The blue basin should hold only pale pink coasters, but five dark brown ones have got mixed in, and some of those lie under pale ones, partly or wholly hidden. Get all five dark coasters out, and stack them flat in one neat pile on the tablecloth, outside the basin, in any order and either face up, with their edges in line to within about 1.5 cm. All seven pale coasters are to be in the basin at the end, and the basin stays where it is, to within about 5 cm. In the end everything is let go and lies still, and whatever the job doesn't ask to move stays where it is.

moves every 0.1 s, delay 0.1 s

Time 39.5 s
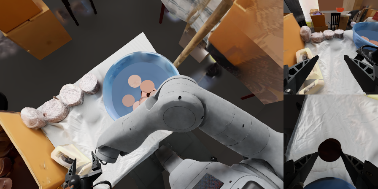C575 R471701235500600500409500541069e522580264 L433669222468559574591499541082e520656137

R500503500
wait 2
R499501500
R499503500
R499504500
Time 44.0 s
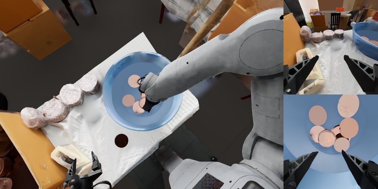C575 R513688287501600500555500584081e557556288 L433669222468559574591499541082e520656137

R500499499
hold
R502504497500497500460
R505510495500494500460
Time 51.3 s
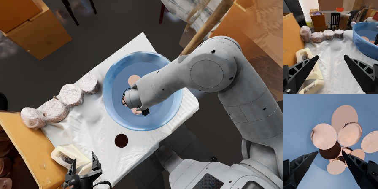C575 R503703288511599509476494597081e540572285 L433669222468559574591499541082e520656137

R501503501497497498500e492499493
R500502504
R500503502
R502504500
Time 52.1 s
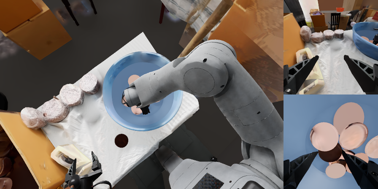C575 R503706288512599506472498596081e537573283 L433669222468559574591499541082e520656137

R500500500
R500500500
hold
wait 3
R501500500500500500477
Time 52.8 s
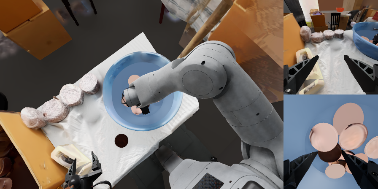C575 R503706289512599506472498596081e537573282 L433669222468559574591499541082e520656137

R501500500500500500477
R500500500500500500486
R500500500500500500486
R500500500500500500486
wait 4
R505496501
R510491503
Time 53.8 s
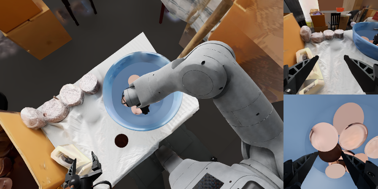C575 R503706289512599506472498596073e537572282 L433669222468559574591499541082e520656137

R511479504
R510469504
R505465503
R501465501
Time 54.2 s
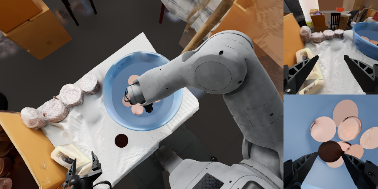C575 R508697290513599506472498596073e541565283 L433669222468559574591499541082e520656137

R498475500
R498484500
R500493499
R499497500
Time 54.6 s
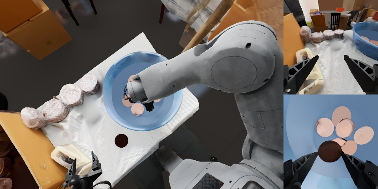C575 R508688290512599506472498596073e545557281 L433669222468559574591499541082e520656137

hold
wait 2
R497493495499498501490
R494487491499495502490
R486472481498490504490
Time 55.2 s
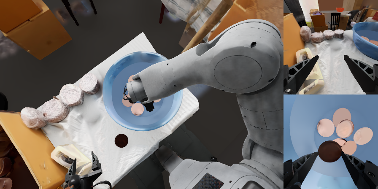C575 R507686289512599506470498595073e546555280 L433669222468559574591499541082e520656137

R481461473497486505490
R475455466496483506490
R473456461496481506490
R469464455497480505490
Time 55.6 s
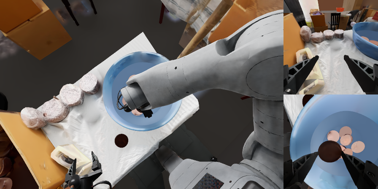C575 R499671277504600502450500587073e549546275 L433669222468559574591499541082e520656137

R467473450498481503490e492493484
R464485447499482502490e481502484
R462493445499482501490
R465508446500480500490
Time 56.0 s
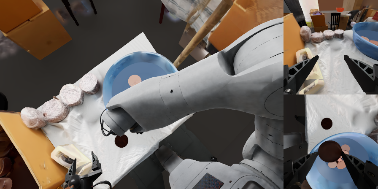C575 R485661256500600500428500570073e545544267 L433669222468559574591499541082e520656137

R466518449500479501490
R475538459499485500490e465538495
R481552471499491500490e467550505
R493561481498494499490
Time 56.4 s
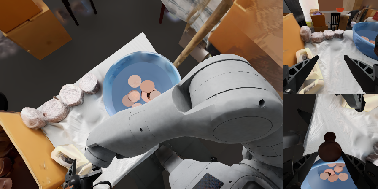C575 R473672239499600501413499550073e531555261 L433669222468559574591499541082e520656137

R498562490499494499490
R500554497500496499490e486547509
R500545497500497500490e491543510
R501530495
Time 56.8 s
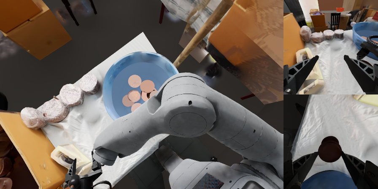C575 R471694236500600501409499542073e522573262 L433669222468559574591499541082e520656137

R501519497499499499490
R499508499
R500503499
hold
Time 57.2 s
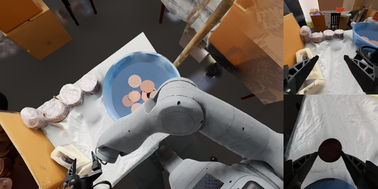C575 R471701235500600500409500541073e521579263 L433669222468559574591499541082e520656137

hold
R500502499
R500503499
R500504500
R500504500
R500504500
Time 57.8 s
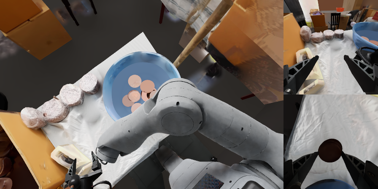C575 R471702235500600500409500541073e521580263 L433669222468559574591499541082e520656137

R500504500
R499505500e501507504
R500500500
hold
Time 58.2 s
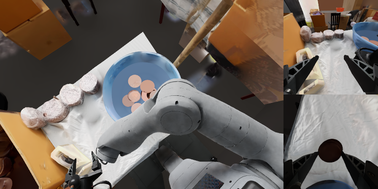C575 R471703234501600500409501541073e521582263 L433669222468559574591499541082e520656137

hold
hold
hold
R500500500500500500514
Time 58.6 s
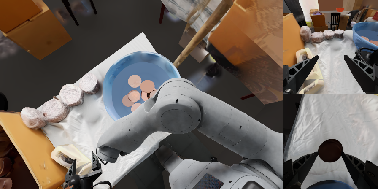C575 R471703234500600500409500541073e521582263 L433669222468559574591499541082e520656137

R500500500500500499510
R500500500500500499508
hold
hold
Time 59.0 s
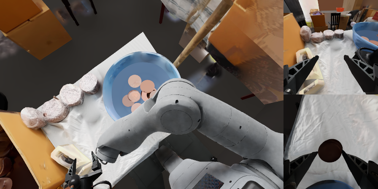C575 R471703234501600500409501541081e521581263 L433669222468559574591499541082e520656137

hold
R500490500
R501481500
R500461502
R502445503
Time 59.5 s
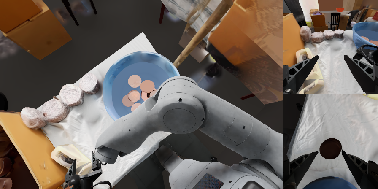C575 R472697235502600500409501541081e522577264 L433669222468559574591499541082e520656137

R501434507500501502500
R504432509e527458513
R514441524501501501500e534461518
R522452535500502501500
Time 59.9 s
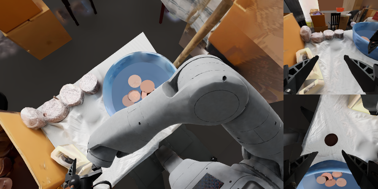C575 R474672239501600500410501543081e532561269 L433669222468559574591499541082e520656137

R531471548500503500500
R535487555500503500500
R539499557500503499500
R539503556500504500500
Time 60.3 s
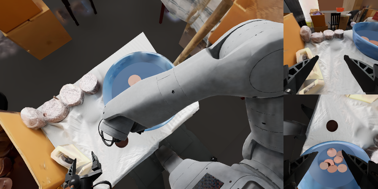C575 R487662259500600500411500546081e549551279 L433669222468559574591499541082e520656137

R538511555500504500500
R537517554e536510525
R537525551500502499500e531517525
R536531547499503499500
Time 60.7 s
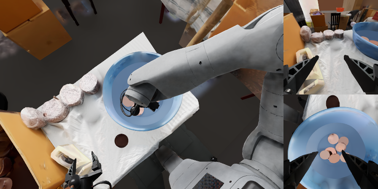C575 R501667283499600501412499548081e564552288 L433669222468559574591499541082e520656137

R534534546499503499500
R532535547
R528531540
R524526533500502499500e514520513
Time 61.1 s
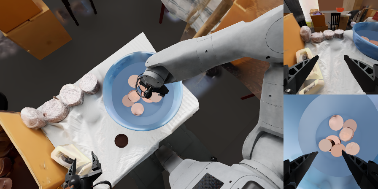C575 R515680302500600500413500550081e572559295 L433669222468559574591499541082e520656137

R515516522e511516509
R509510512
R503504506
R502502502
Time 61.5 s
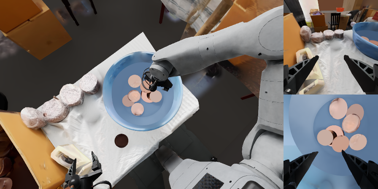C575 R520687310500600501414500551081e575564298 L433669222468559574591499541082e520656137

hold
hold
R504505500500501500460
R508510499500500500460
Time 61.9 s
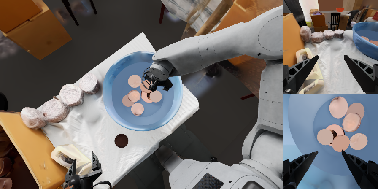C575 R521687311500600501414500552074e575565299 L433669222468559574591499541082e520656137

R512515498499500500460
R512518497499500500475
R511521497500500499487
R509522497
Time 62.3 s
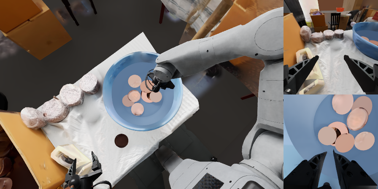C575 R524693310500600501414500552024e576568300 L433669222468559574591499541082e520656137

R506518498
R503513500
R500506500
hold
